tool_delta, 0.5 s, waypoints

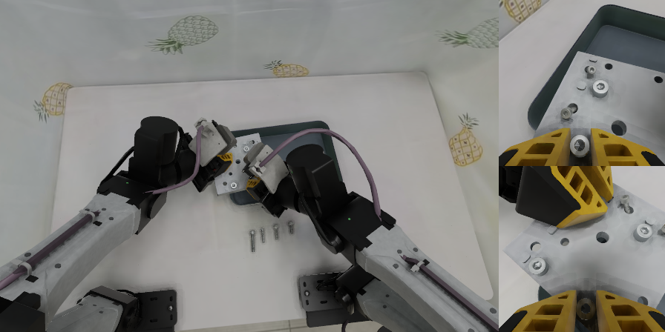R 38 591 161, -60 69 41, 59 3 81, 12. L -26 594 220, 69 56 46, 56 -1 -83, 12. Camera 702, 4 95 31, 100 -4 0

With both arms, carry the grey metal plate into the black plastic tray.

R473554467499505498488 L541521556501504501488
